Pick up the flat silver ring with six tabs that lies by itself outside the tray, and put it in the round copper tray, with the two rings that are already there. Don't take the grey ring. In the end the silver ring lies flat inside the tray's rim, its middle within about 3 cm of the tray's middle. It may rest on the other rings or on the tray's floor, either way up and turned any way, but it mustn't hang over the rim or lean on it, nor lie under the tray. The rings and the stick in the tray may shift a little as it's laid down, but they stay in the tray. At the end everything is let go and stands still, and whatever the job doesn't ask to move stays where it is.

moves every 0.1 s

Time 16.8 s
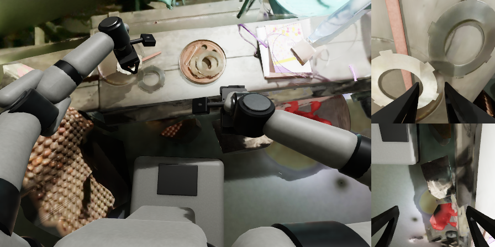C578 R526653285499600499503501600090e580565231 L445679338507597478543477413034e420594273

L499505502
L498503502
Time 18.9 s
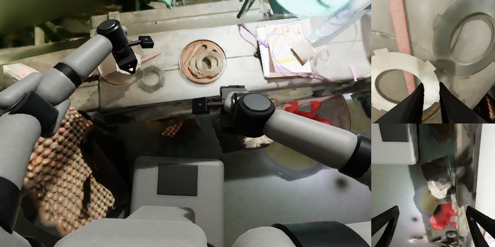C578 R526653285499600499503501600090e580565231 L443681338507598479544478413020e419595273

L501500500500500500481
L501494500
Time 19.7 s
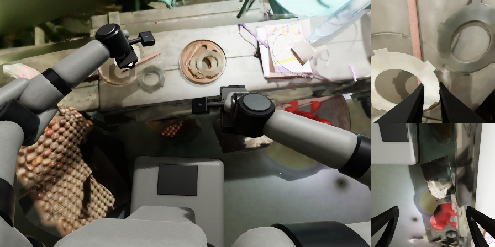C578 R526653285499600499503501600090e580565231 L444673339501600501544500410020e409595269

L496502496
L497501498
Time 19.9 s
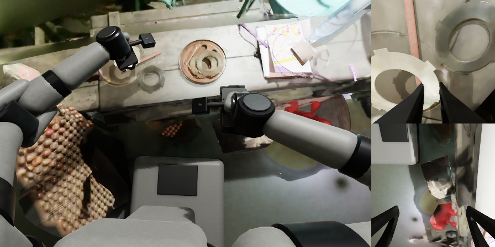C578 R526653285499600499503501600090e580565231 L444673339500600501544501410020e409595268

L498501498
L498501498
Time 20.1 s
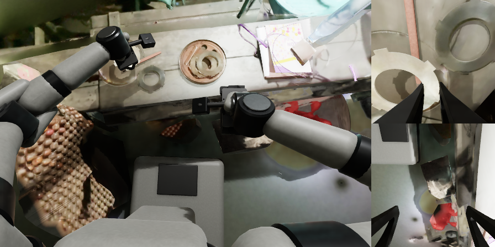C578 R526653285499600499503501600090e580565231 L444673339500600501544501410020e409595268

L498501498
L499501499
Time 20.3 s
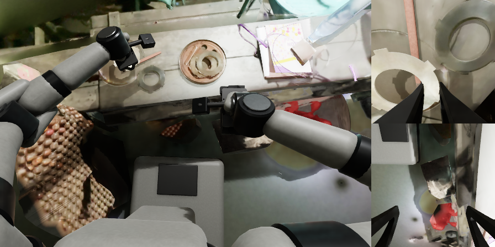C578 R526653285499600499503501600090e580565231 L443673338500600501544501410020e409595268

hold
hold
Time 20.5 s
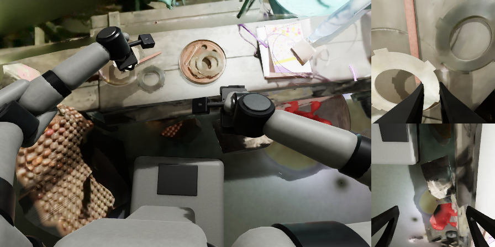C578 R526653285499600499503501600090e580565231 L443674338499600501544501410020e409595268

hold
hold
L506500500500501500490
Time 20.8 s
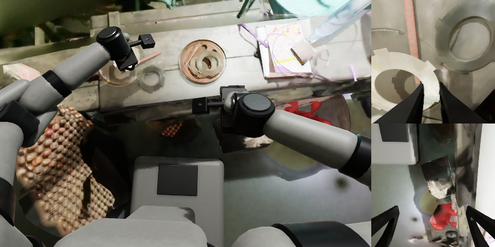C578 R526653285499600499503501600090e580565231 L443674338499600500544501410020e409595268

L512499500500502500490
L516499500500503499490
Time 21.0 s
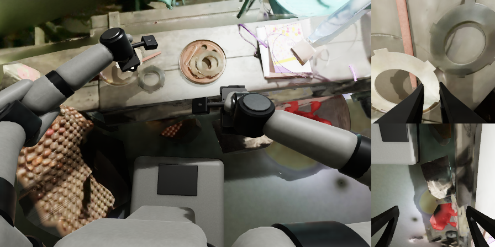C578 R526653285499600499503501600090e580565231 L446674337500600500543500410020e410595269

L516497502501503500490
L510496503
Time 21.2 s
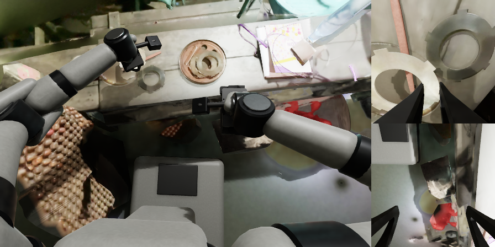C578 R526653285499600499503501600090e580565231 L449674337500600500541500409020e411596269

L511497503501503500490
L511497503
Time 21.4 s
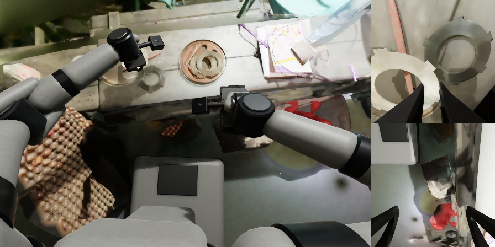C578 R526653285499600499503501600090e580565231 L451674337500600500540500408020e413596270

L515498502500503500490
L517497502500504500490
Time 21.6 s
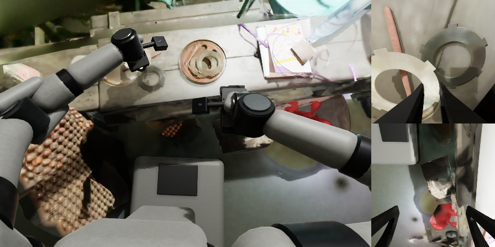C578 R526653285499600499503501600090e580565231 L454674337500600500538500408020e414596270

L516497503500504500490
L515497503501504500490
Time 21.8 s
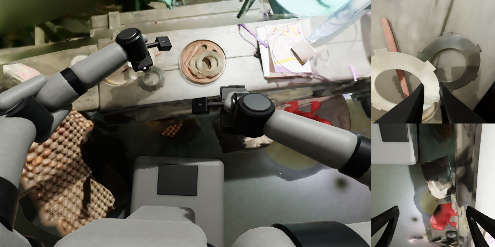C578 R526653285499600499503501600090e580565231 L457674337500600500537500407020e416596271

L515497503501504500490
L511497502
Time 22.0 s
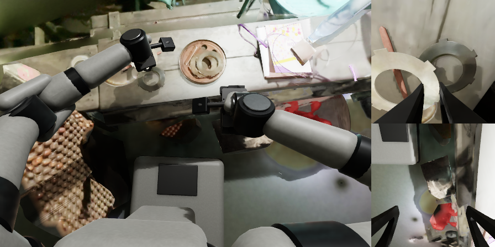C578 R526653285499600499503501600090e580565231 L459674337500600500535500406020e418596272

L511497503
L513497503501503500490
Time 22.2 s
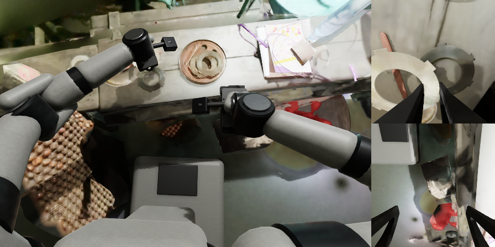C578 R526653285499600499503501600090e580565231 L461674337500600500534500406020e419596272

L517498502500504500490
L517498503500504500490
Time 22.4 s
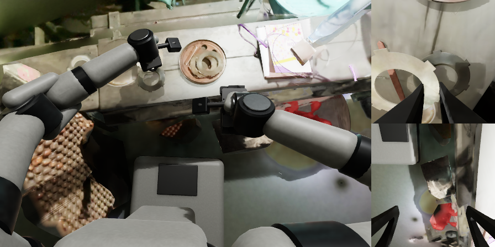C578 R526653285499600499503501600090e580565231 L464674337499600500532500405020e421596273

L516497504501504500490
L517497503501505499490
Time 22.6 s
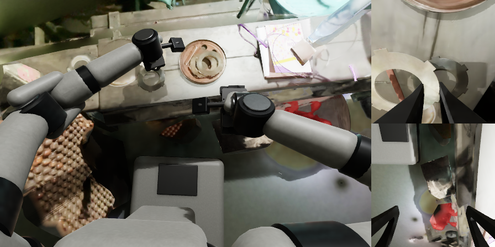C578 R526653285499600499503501600090e580565231 L467674337499600500530500405020e423595273

L518498502501505499490
L511498502500503500490
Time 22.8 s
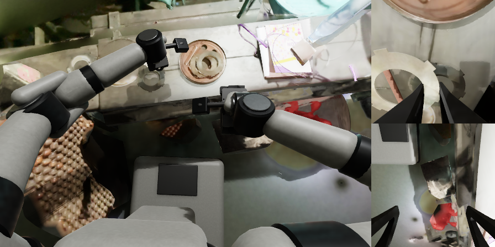C578 R526653285499600499503501600090e580565231 L470674337500600500528500404020e425596274

L512498502500503500490
L513498504501503500490
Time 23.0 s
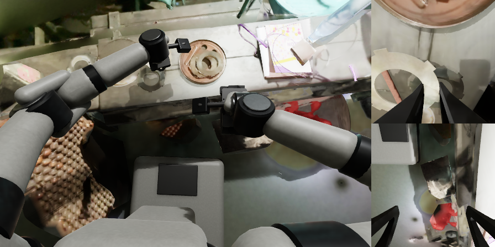C578 R526653285499600499503501600090e580565231 L472674337499600500528500404020e426595274

L518498503501505499490
L518499502501505499490
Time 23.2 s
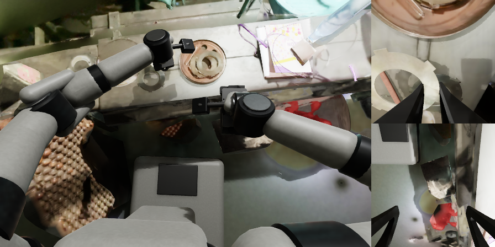C578 R526653285499600499503501600090e580565231 L475674337500600500525500403020e428596274

L517499502501504500490
L516499503500504500490
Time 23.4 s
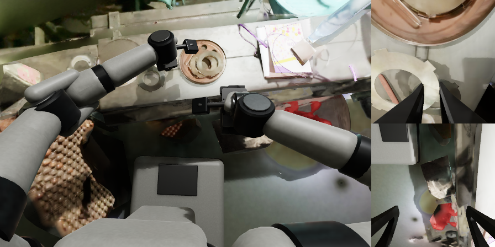C578 R526653285499600499503501600090e580565231 L478674337500600500524500403020e430596275

L518499502500505500490
L512497503501503500490
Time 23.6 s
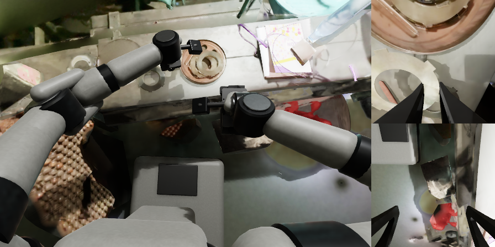C578 R526653285499600499503501600090e580565231 L481674337499600500521500402020e433595275

L513498502501503499490
L513499503501504500490
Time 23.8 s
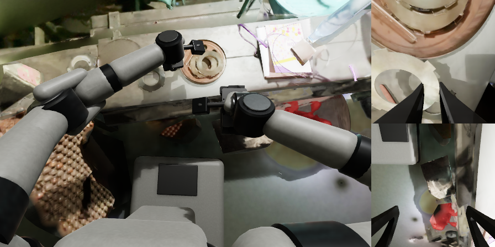C578 R526653285499600499503501600090e580565231 L483674337499600500520500402020e434595275

L516500502500504500490
L519500501500504499490
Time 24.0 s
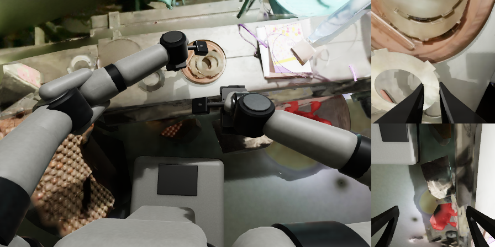C578 R526653285499600499503501600090e580565231 L486675337499600500518500402020e437595276

L518499502501505499490
L517500502501505499490
